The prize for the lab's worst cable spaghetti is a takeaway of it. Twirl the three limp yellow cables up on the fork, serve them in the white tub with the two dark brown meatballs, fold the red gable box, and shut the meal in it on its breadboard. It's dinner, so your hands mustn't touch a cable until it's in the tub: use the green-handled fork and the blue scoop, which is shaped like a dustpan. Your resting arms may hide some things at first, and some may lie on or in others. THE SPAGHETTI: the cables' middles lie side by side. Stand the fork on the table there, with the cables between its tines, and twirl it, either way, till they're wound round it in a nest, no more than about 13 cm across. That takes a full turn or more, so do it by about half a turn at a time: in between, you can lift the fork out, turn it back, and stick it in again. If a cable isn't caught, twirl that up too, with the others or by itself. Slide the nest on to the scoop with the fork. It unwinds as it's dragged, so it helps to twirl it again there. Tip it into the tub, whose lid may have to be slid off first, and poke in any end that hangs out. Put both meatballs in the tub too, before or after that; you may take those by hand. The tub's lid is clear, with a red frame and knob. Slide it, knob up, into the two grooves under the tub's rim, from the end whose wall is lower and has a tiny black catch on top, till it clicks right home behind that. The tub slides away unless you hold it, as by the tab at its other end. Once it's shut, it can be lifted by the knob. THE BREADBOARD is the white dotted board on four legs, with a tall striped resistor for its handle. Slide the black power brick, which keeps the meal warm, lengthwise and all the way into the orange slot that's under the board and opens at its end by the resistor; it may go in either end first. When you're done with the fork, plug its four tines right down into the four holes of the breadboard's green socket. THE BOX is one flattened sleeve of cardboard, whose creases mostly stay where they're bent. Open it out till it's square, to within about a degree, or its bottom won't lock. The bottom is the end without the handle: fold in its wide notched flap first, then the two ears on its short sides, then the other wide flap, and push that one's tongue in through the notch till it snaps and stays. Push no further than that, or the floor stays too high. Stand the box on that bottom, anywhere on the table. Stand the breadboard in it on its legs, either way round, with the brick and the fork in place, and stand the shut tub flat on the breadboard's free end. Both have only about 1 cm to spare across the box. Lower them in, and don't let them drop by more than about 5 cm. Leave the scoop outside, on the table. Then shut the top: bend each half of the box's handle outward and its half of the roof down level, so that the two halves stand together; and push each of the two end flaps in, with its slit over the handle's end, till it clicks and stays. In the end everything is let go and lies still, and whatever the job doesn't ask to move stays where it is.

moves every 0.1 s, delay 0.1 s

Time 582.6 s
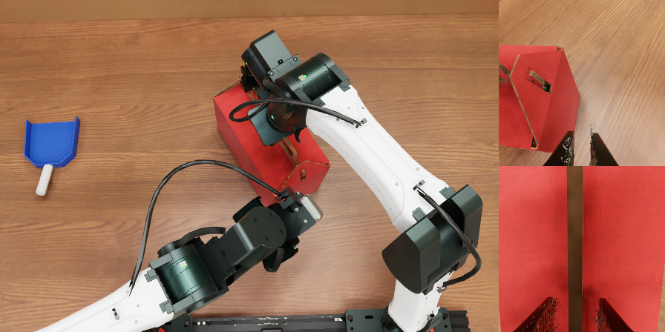C571 R511682331485597522586502551024 L519675288560560553558513420025

R499507502497500497500 L478466487503495495527
R499498503497500497500 L480470489503495496517
R498488505497500498500 L484477494503495497515
R497487505497500497500 L487481497503494497508
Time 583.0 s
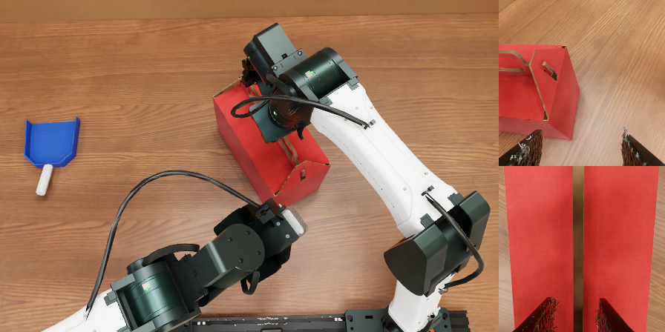C571 R512676330485596522586502551024 L513668283561558553558513419054

R504490506496503496500 L491486501502494497500
R510494507496505495500 L494489503502495497500
R529502499498511495512 L496496503501496499500
R546507493501517496512 L497502502500498501500
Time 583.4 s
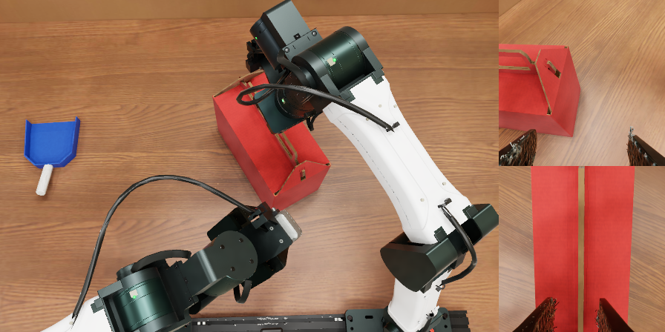C571 R513662328483595525586503550027 L512666281561558554559513420059

R558508487502520496519 L497502502
R558502487504521497514 L498501502
R549506491502519497515 L498501503501497500500
R541514495500517496509 L497500503501497500500
